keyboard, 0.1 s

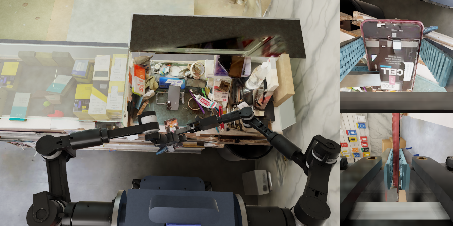R 65 1195 299, -93 31 -20, 31 95 7, 8. L 43 1201 245, 28 95 14, -93 31 -21, 71. Camera 1330, 1 95 32, 100 -1 0

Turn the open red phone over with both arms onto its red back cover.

R> x8 L> d1 r1 z13
